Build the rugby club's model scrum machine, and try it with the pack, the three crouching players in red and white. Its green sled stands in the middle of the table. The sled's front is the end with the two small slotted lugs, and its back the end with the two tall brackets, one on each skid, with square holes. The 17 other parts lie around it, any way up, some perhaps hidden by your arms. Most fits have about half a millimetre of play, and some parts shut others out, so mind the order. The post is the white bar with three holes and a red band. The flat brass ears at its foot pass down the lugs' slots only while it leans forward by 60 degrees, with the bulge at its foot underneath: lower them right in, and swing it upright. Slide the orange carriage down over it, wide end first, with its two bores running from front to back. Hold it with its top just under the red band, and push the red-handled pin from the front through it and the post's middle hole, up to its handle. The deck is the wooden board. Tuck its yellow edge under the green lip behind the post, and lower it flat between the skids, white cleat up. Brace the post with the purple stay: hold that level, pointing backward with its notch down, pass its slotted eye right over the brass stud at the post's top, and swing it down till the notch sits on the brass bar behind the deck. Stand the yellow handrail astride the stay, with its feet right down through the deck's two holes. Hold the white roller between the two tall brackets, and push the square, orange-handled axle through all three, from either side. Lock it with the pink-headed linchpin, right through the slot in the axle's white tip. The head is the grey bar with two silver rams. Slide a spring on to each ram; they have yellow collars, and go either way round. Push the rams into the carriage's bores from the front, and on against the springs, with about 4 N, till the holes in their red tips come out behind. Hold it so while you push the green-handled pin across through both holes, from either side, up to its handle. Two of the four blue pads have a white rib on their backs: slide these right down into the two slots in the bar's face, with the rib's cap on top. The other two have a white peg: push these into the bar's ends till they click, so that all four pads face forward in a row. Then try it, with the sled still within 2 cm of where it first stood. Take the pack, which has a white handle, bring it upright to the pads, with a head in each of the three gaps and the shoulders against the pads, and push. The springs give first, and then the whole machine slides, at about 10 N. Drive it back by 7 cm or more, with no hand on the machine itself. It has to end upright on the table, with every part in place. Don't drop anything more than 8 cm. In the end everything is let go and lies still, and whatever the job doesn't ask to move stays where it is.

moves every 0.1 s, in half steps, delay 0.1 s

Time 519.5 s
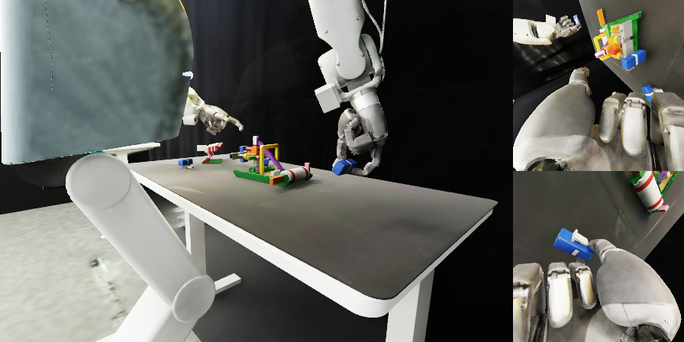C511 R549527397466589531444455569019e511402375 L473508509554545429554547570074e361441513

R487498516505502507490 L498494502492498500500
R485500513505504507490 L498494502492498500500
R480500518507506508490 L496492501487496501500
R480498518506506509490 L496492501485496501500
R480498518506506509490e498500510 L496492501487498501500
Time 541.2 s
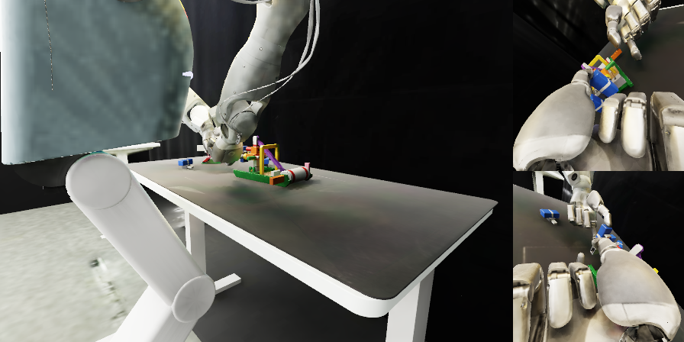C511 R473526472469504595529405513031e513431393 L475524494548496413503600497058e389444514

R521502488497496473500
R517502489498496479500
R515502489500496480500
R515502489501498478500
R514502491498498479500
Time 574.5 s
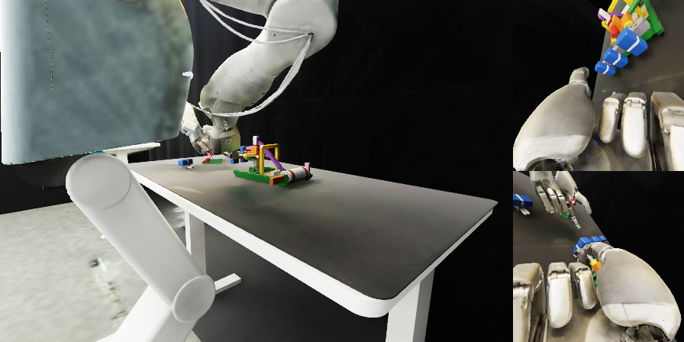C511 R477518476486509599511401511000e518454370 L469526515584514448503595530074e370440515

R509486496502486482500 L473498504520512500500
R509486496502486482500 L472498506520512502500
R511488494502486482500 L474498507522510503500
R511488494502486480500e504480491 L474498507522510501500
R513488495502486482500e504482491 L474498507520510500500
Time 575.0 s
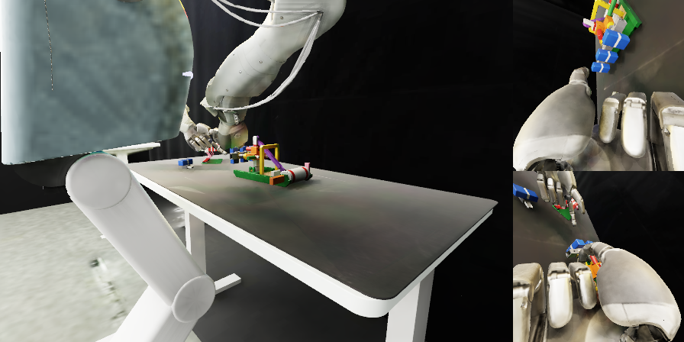C511 R479514475476511596494401509000e519448369 L462526516579525444505588547074e365437514

R514490493500486482500 L474498507520510500500
R516492493502486480500 L474498505522512501500
R514492493502486482500 L474498505520510502500
R514494493502486482500 L474498507520510502500
R516494493502486482500 L474500507522512503500
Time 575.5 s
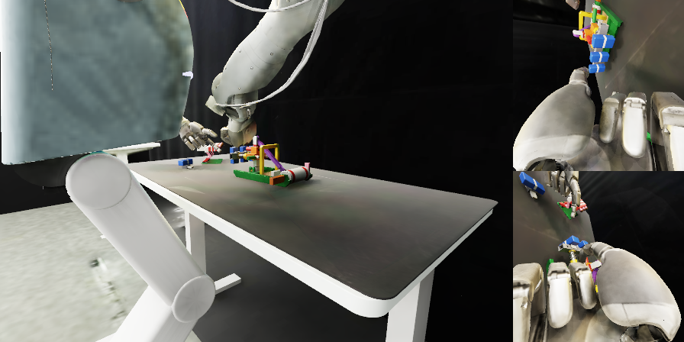C511 R483512473464515592473404505000e520441368 L454525518571539441511576564074e358435512

R516494491502486482500 L474500507520510500500
R516496491502486482500 L474500507520510500500
R516498491502486482500 L473500504522512501500
R516496493502486482500 L474498505520510502500
R516498493502486482500 L474500507520510502500
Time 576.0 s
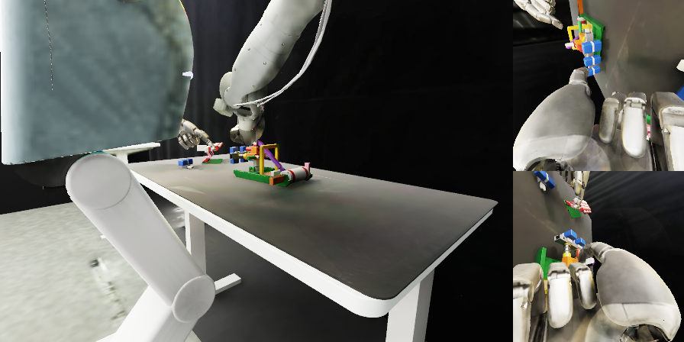C511 R487511471456520588458409500000e520435367 L447526519565550443517564575074e352435510

R516498491502486482500 L474500507522510501500
R516498491502486482500 L474500505522510501500
R516500493502486480500 L472500506520510502500
R516500491502486480500 L472500506520512502500
R516500491502486482500 L474500505520512500500
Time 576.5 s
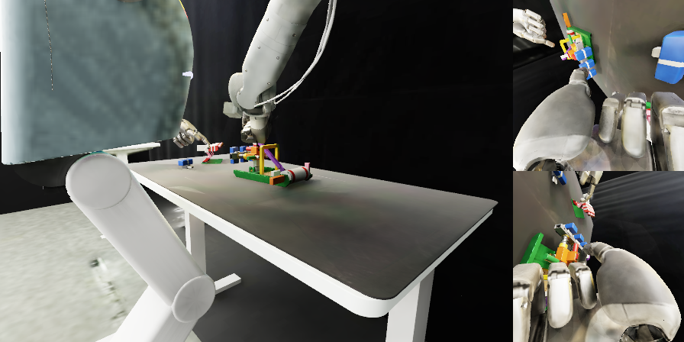C511 R492510469448528581442419490000e520429367 L439526520557563448526546585074e344436506

R516500493502486482500 L474500505520510500500
R516500493502484482500 L474500505522510501500
R516500493502486482500 L474502505520510502500
R516500493502486482500 L474502507520510502500
R516500493502486482500 L472502506522510501500
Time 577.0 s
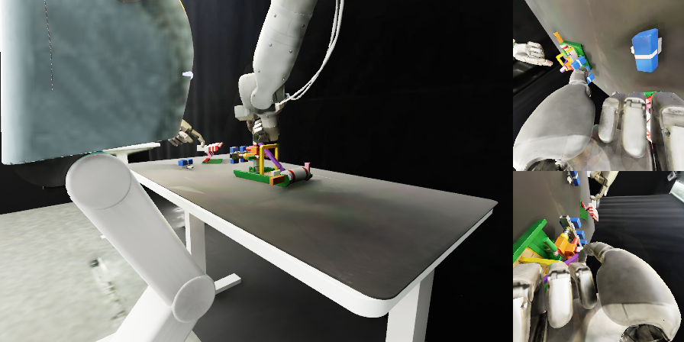C511 R496510467444535575432429481000e519424368 L433527521552573455534531589074e337438501

R516500493502486482500 L473502504520510500500
R515500495502486482500 L474502505520510502500
R517500495502486482500 L474504505520512502500
R517500495504486482500 L473504504520510502500
R516500499504486482500 L474508505520510500500
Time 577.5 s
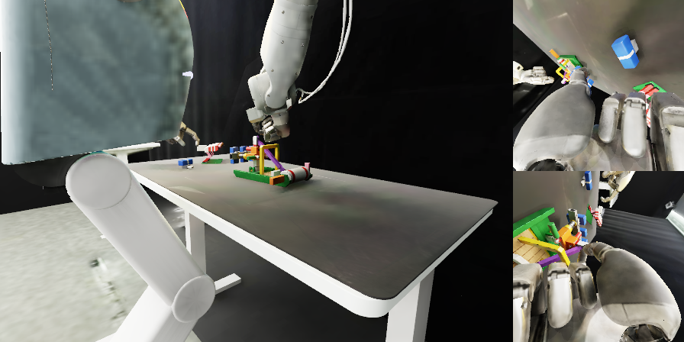C511 R501510466441544568424442471000e518420369 L426528523546582465544513589074e330441495

R516500503502486482500 L476514505520510500500
R513500505502484482500 L477516503520510502500
R507500504500490490500 L485508501510506500500
R501500506500494490500 L494514501
R500502510501490486500 L495524503
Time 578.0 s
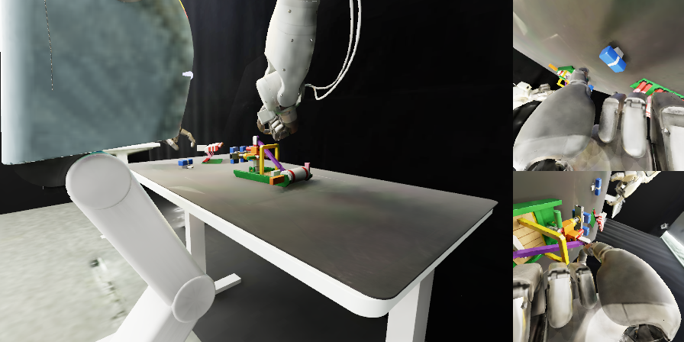C511 R504510467440552562420455460000e517418373 L420532524544586474550501587074e329441493

R499502514501488484500 L496526501
R498500512502490488500 L496522501
R495500515503486484500 L498512500
R492500519503482478500
R493500515502486482500
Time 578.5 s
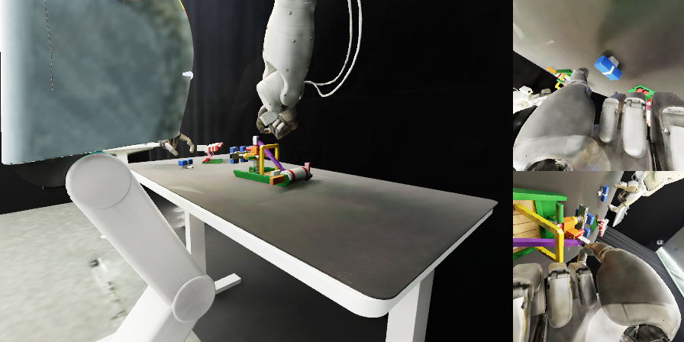C511 R503510471442560555420469449000e516416378 L419536524544586474550501586074e332440497

R495500513501488484500
R495500515502488482500
R493500515501488484500
R496502509500492490500
R498502508502492490500
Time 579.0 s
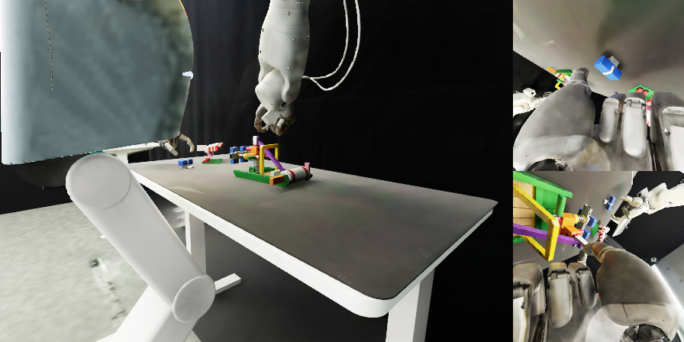C511 R502510475445566551422480441000e513414384 L419536524544586474550501586074e332440497

R498500510502490488500
R496500511500490488500
R496500509500492488500
R496500507500494490500
R500502508502494492500
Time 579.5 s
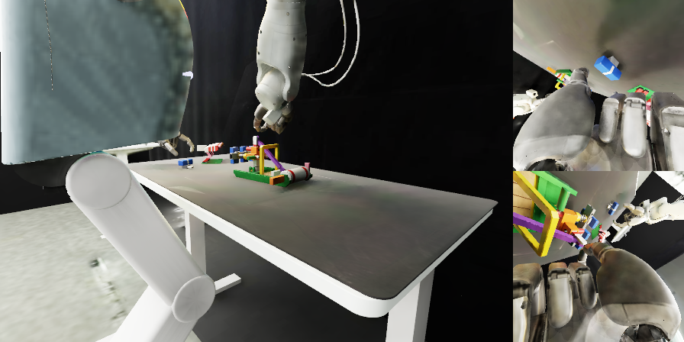C511 R501510477449572547425489435000e511413388 L419536524544586474550501586074e332440497

R502502509502492490500
R501502506500492490500
R501500506500492492500
R501502506502494492500
R501502506502494490500
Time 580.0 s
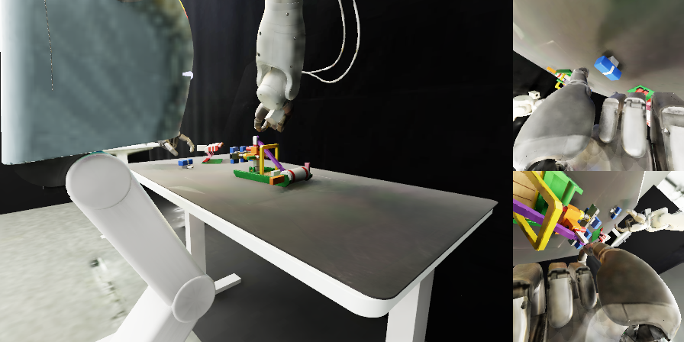C511 R501510479452575545428495430000e509412391 L419536524544586474550501586074e332440497

R499502504501494494500
R504500503499496496500
R506502499499496494500
R508502500502494492500
R506502501501494494500
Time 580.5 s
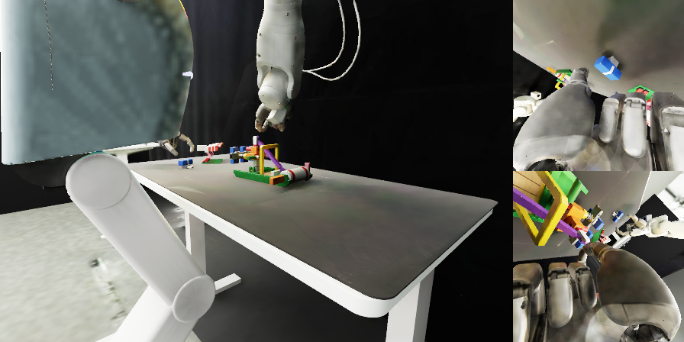C511 R502510480454578543432500427000e508412393 L419536524544586474550501586074e332440497

R504502501
hold
hold
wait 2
L502508500
L504514499
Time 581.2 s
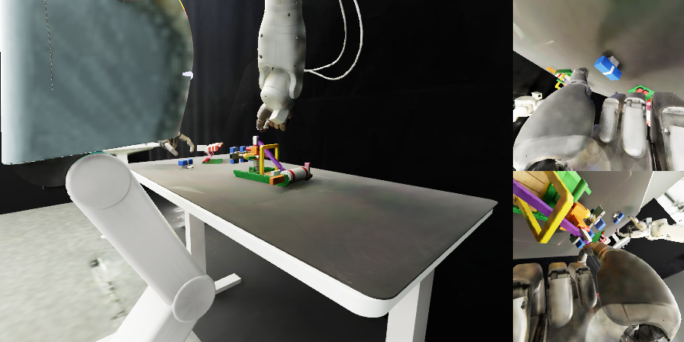C511 R503511480455579542433502426000e508412393 L419537524544586474550501587074e334440498

L505514497
L504514499
L504514499
L504512499
L502510498
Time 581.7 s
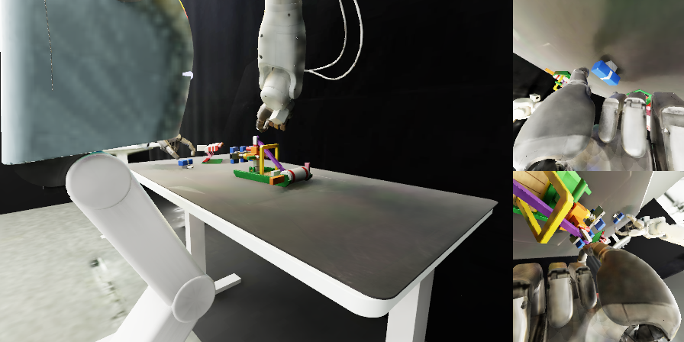C511 R503511480455579542433502426000e508412393 L421540524544586474550501587074e340438503

L502508498
L502508498
L500508498
L500508498
L502508498
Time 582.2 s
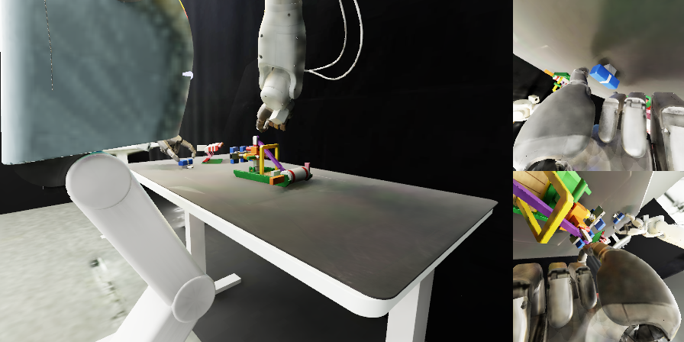C511 R503511480455579542433502426000e508412393 L421542523544586474550501586074e345437506

L502508498
L502508498
L502508498
L502508498502500502500
L502508498
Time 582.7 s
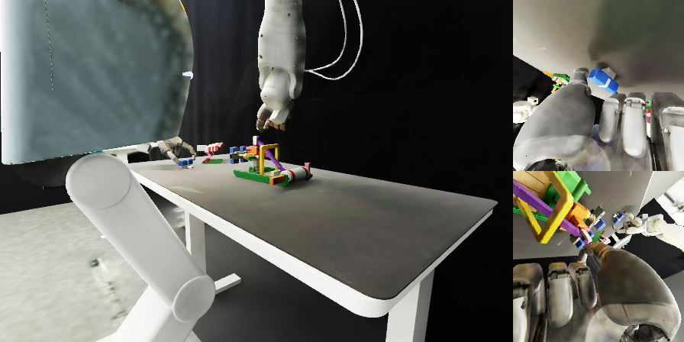C511 R503511480455579542433502426000e508412393 L421544523543586474550501587074e348437508

L502506498
L502506500
L500504500
hold
hold
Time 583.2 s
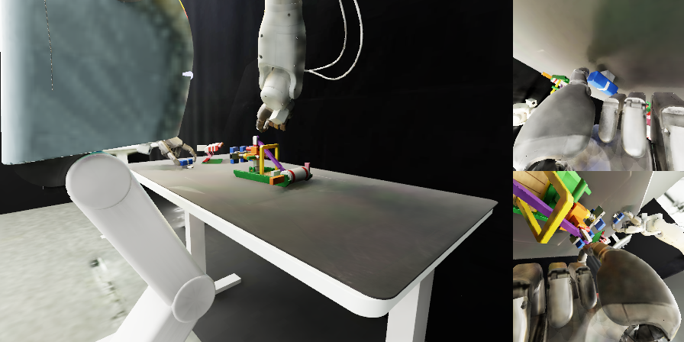C511 R503511480455579542433502426000e508412393 L422546523543587474550501586074e350437509

hold
L500500500500500500460
L500500500500500500460
L500500500500500500460
L500500500500500500460
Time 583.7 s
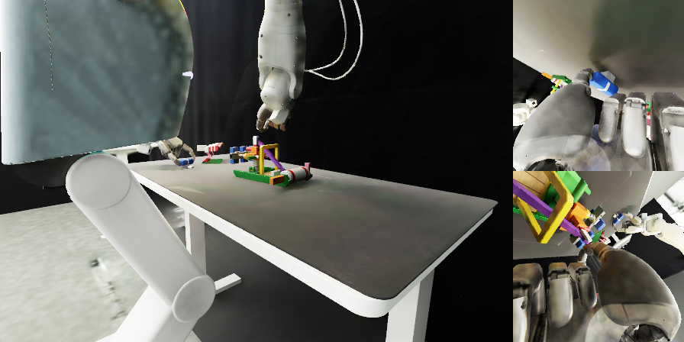C511 R503511480455579542433502426000e508412394 L422546523543587474550501586057e350437509

L500500500500500500460
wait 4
R493508505500500500532 L502494498
R488518510500500500532 L502486498
R487522514500500498519 L500484498
R487522514 L500484498
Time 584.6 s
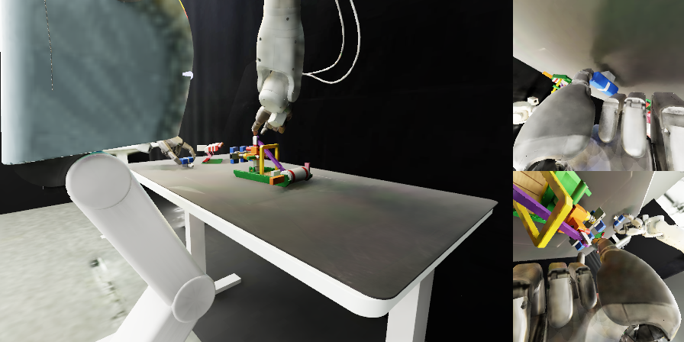C511 R501513481455579542433502426029e508414395 L422544522543587474550501586057e348437508

R487522514 L500486498
R487522512498502500500 L500486500
R490514508e506518499 L500488500
R497504505e510514490 L508490491492494498490
L514488482482488496490
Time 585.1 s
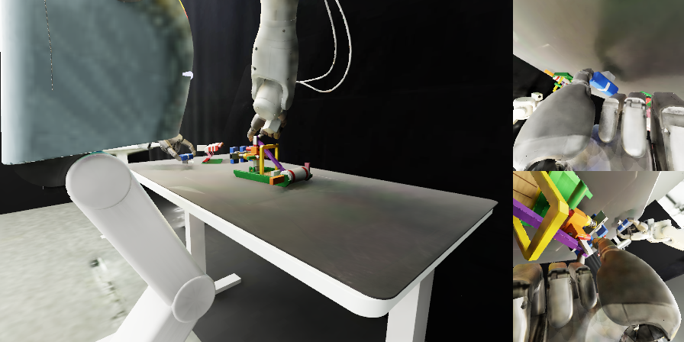C511 R498518484456579542433502426030e508418398 L423540521544586473549503587057e342437505

L514488482482488496490
L514490482480490498490
L514492481478488497490
L514494482482488496490
L514494481482488498490
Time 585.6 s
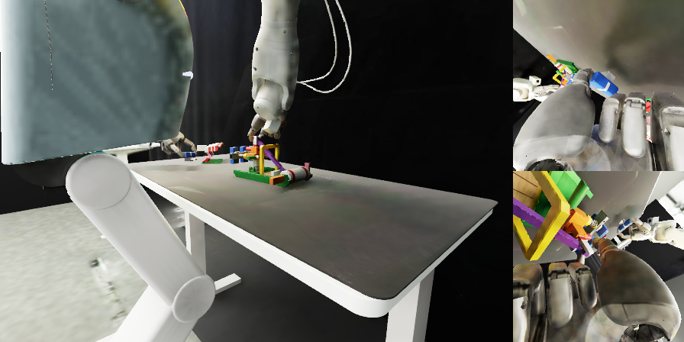C511 R498518484456579542433502426030e508419397 L426538516550579463539518590058e342437504

L517494477478488497490
Re508508489 L514496481480490498490
Re508508489 L515496479480490498490
L517494477478488496490
L514496481482490496490
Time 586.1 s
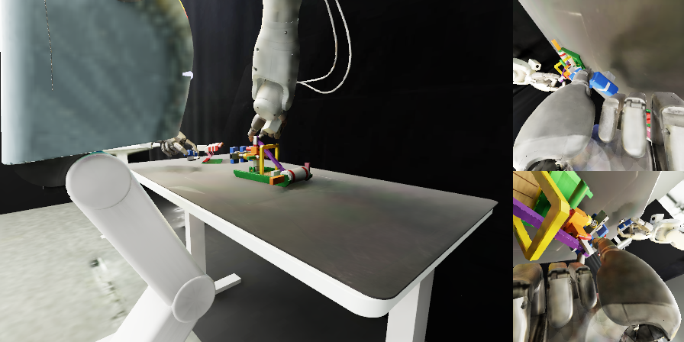C511 R499518484456579542433501426030e509420396 L431536510556569455529535589058e343437505

L514496481482488498490
L517496479478486497490
L514496481482490498490
L515496479482490498490
L515496479478488497490
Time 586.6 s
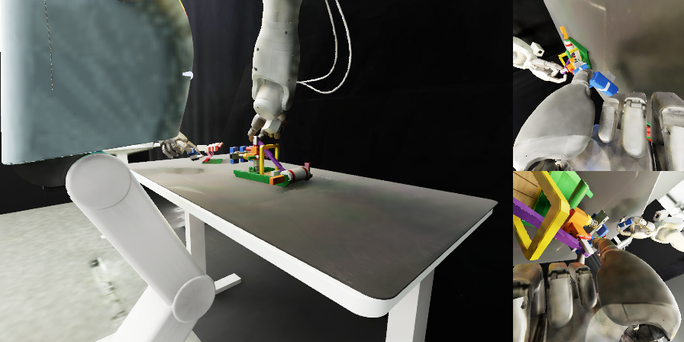C511 R499518484456579542433502426030e509420396 L435535506563560450521548585058e346437507

L512498480480490496490
L514498481482488498490
L517496477480488498490
Re506506491 L514496481480490498490
Re506506491 L514498481480488498490
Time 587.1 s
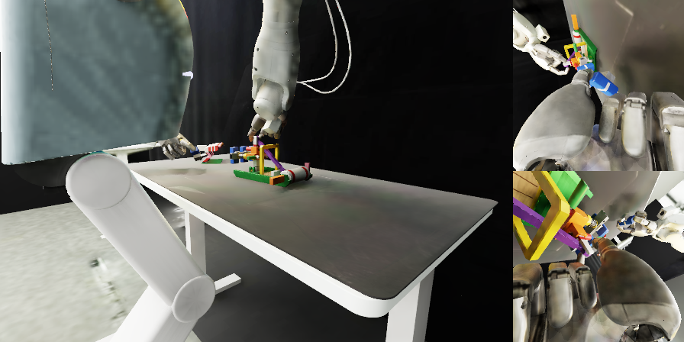C511 R498518484456579542433502426030e509420396 L439534501570549448513563577058e349437508

L517496477478488497490
L515498479482490496490
L515498479482488496490
L515496477478488497490
L514496481480490498490
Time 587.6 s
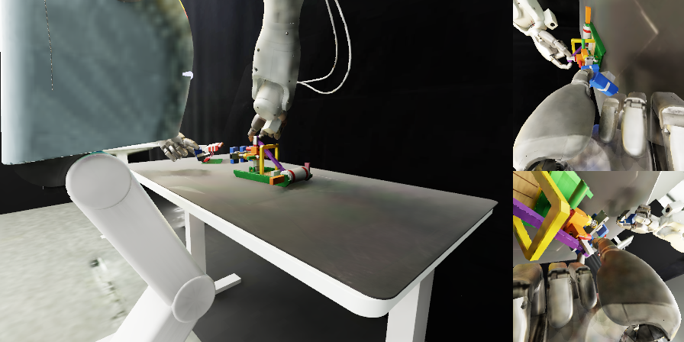C511 R498518484456579542433502426030e510420395 L443533495578536448506577563058e353439510

L514498481482490498490
L515498477480488498490
L515496479480488496490
L515496479480488496490
L517498477478488497490
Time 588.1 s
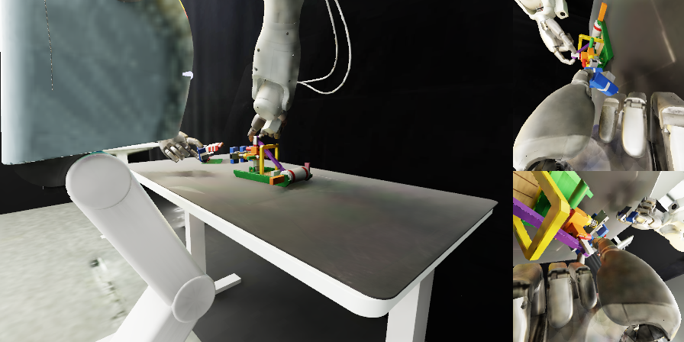C511 R499518484456579542433502426030e510420395 L447532490584526452502586550058e355440511

L514498481480490498490
L514498481480490498490
L517496477478488497490
L515496479482490496490
L515498479482490496490
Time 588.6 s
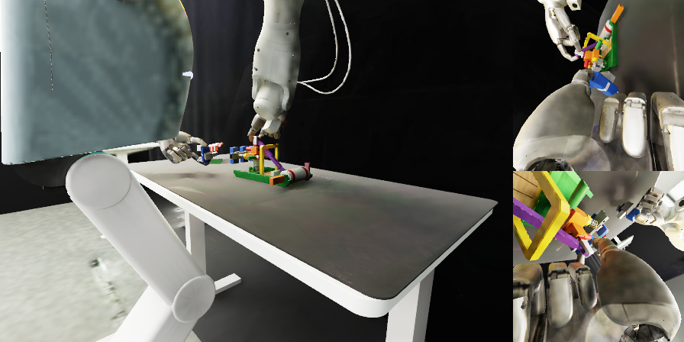C511 R499518484456579542433502426030e510420395 L452531485590514458500595532058e359443512

L517498479480488498490
L517498479480488498490
L514498481482490498490
L512498482484490497490
L512498484484492497490e501518496
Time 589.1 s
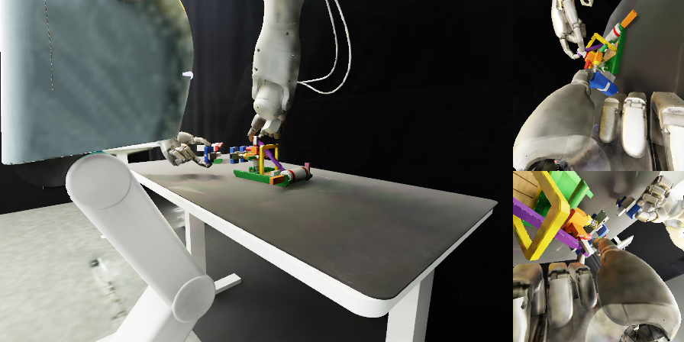C511 R499518484456579542433502426030e510420395 L456530480594505467500599515058e362446512

L511498486486492499490e499516496
L506500493492494500490
L506500491492496498490
L508500491490496498490
L508500489490496498490
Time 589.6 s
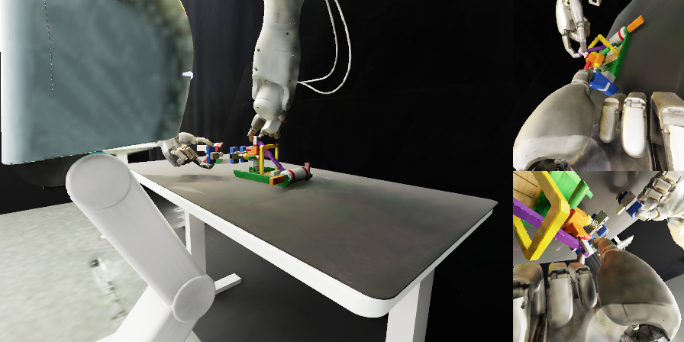C511 R499518484456579542433502426030e510420395 L458530478596501471500600506058e363449512

L508500491492494498490
L508500491492494498490
L508498491492496498490e495512495
L506498493494498499490e493512494
hold
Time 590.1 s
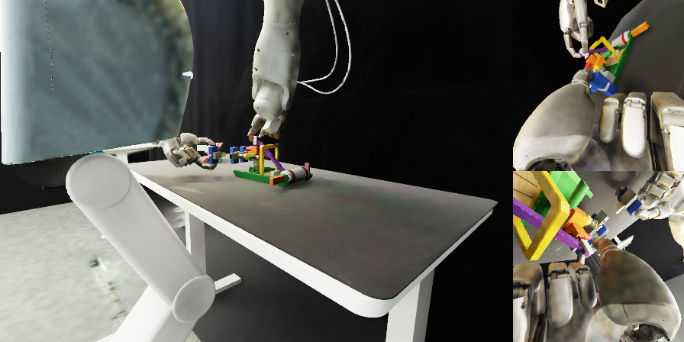C511 R499518484456579542433502426030e510420395 L460529476597498475502600499058e364451512

L502502498498498502490
L506504501
L508504502
Re506506493 L506504499498500500490
Re506506493 L506504499
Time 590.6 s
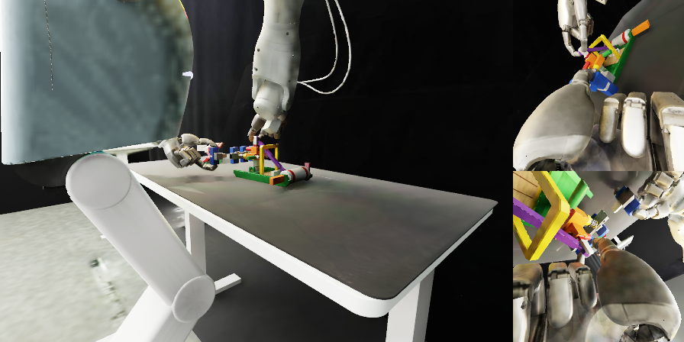C511 R498518484456579542433502426030e510420395 L461530476597498476501600497058e365452511

L506504499
L506504499498498500490e495512495
L506504499e495514495
L504506501
hold
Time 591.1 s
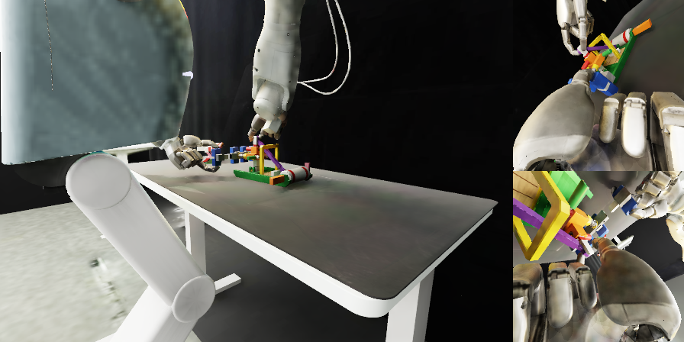C511 R498518484456579542433502426030e511421394 L463531476597498477502600496058e365454511

hold
hold
hold
R500500500500500500477 L502500500498502498490
R500500500500500500477 L504500503
R500500500500500500493 L503500505500502498490
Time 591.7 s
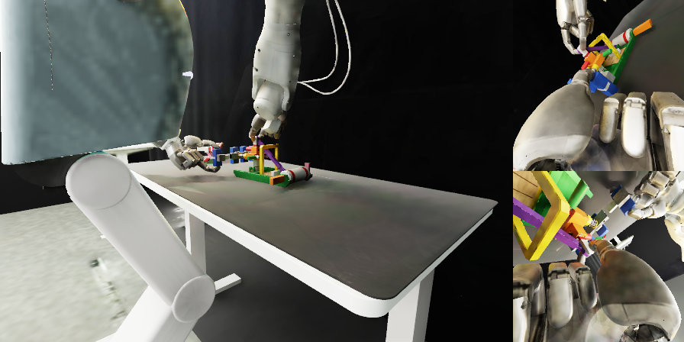C511 R499518484456579542433502426016e511421394 L463531477597497477502600496058e365454511

L505500505
L504498503
hold
R500500500500500500505
hold
L504500499500500498490
L507500497503498496490
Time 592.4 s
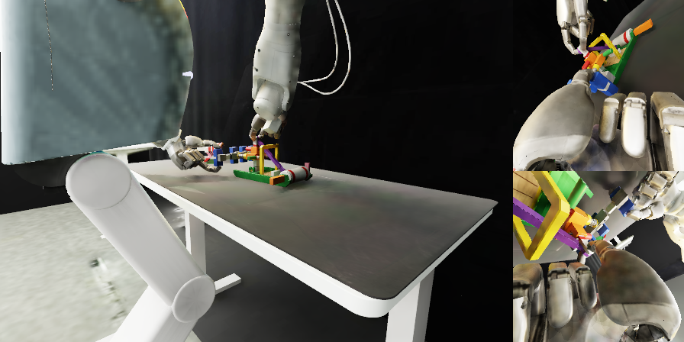C511 R498518484456579542433502426014e511421394 L464531477597496476503600496058e366454511

L505498497
hold
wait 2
L502500502
L505500505
L505500507
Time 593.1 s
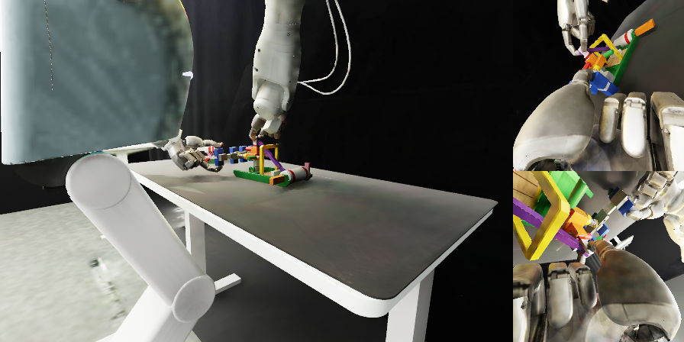C511 R498518484456579542433502426014e511421394 L465531477597495477504600497058e366455511

L505500507
L504500503
L505500503
L505500505
L505500505
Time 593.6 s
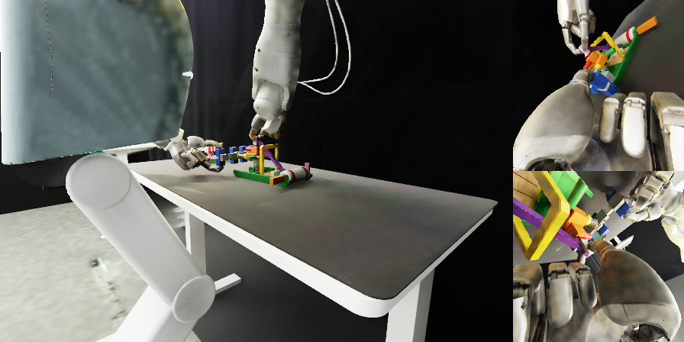C511 R499518484456579542433502426014e511421394 L466531479597495477504600497058e367455511

L505500505e493506496
L505498503e491508496
L501502504
L503500507
L503500507500498500490
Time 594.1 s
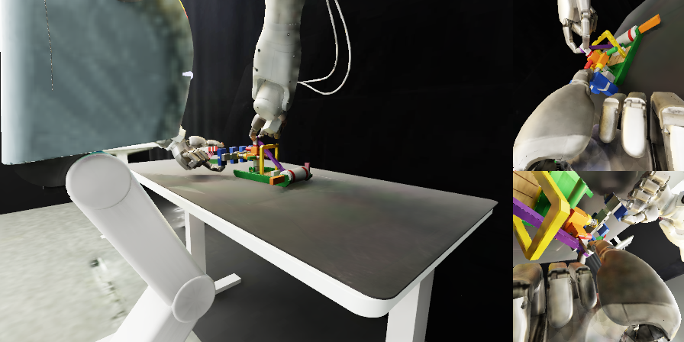C511 R499518484456579542433502426014e511421394 L467531480597495477504600497058e366456511

L505500507
L503500505
L503500505
L505500505
L505500505
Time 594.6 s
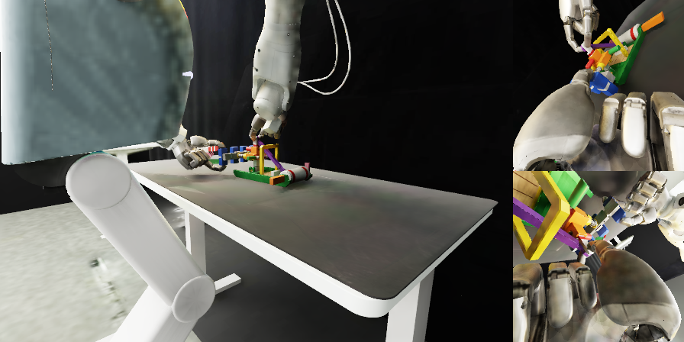C511 R499518484456579542433502426014e511421394 L468531482597495478504600497058e366456511

L505500507
L503500505
hold
hold
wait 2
R500500500500500500519 L500500500500500500517
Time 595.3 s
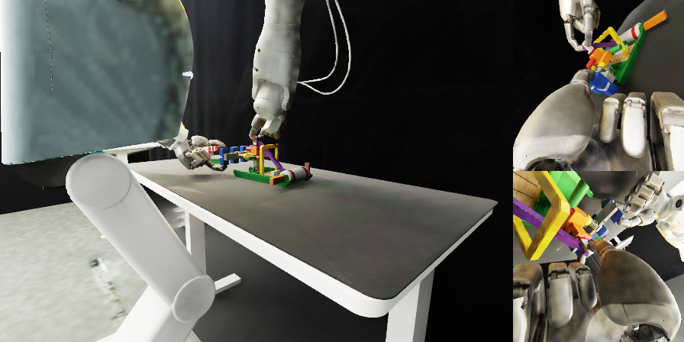C511 R499518484456579542433502426014e511421394 L468531482597495478504600497058e367456511

R500500500500500500519 L500500500500500500517
R500500500500500500511 L500500500500500500515
hold
hold
hold
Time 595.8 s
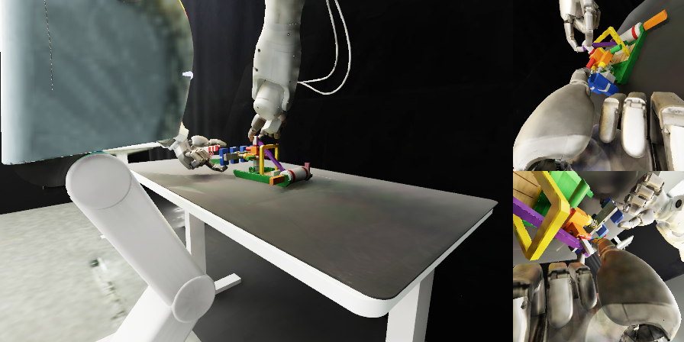C511 R499518484456579542433502426028e511421394 L468531482597495478504600497068e367456511

hold
R500500498
R500498498 L498500500
R502496498 L496500501
R505494497 L494500501
R503494495 L494500501
R503494496 L494500501
R503494496 L494500501
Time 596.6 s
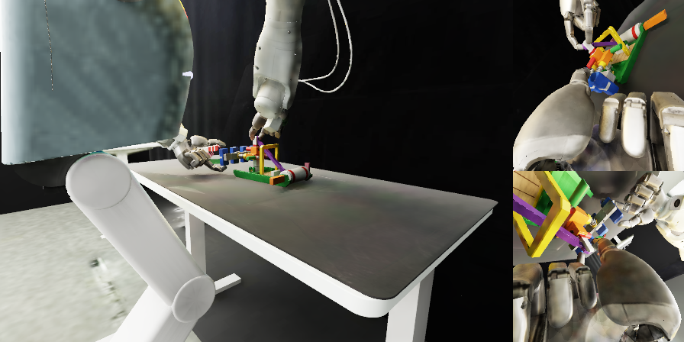C511 R499517484456579542433502426028e511420393 L468531483597495478504600497068e366456511

R503494496 L494500501
R503494495 L493500503
R503494495 L493502503
R505494497 L494502501
R503494496 L494500501
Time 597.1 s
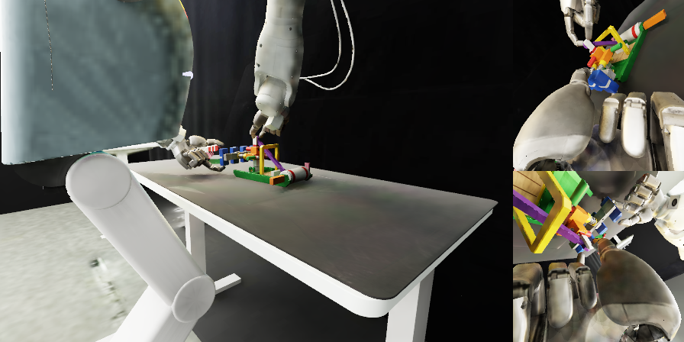C511 R500515483456579542433502426028e511419392 L466531483597495478504600497068e365455511

R503494496 L494500501
R503494496 L494500501
R503494495 L492500500
R503494495 L492500500
R503494496 L494500501
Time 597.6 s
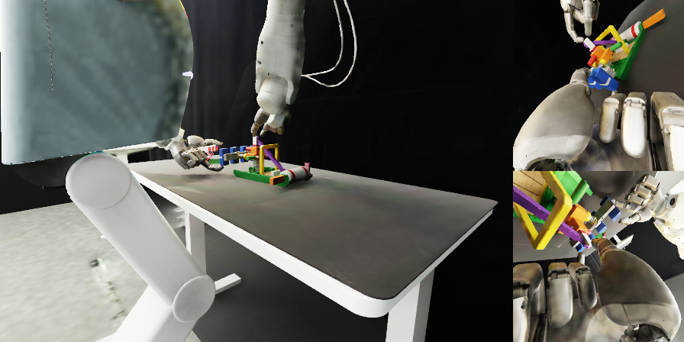C511 R501514482456579542433502426028e512417390 L464531484597495478504600497068e363455511

R503494496 L494502501
R503494496 L494502501
R505492497 L494500501
R503494496 L494500501
R501496496 L496500501
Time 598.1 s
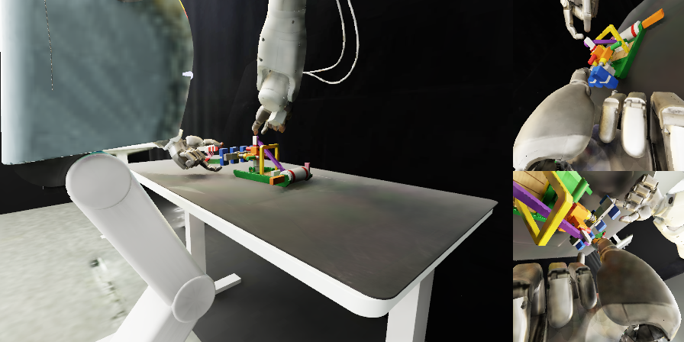C511 R502512481456579542433502426028e512416389 L463532484597495478504600497068e363454510

hold
hold
hold
hold
L487496501500500500460
L479492504500500500460
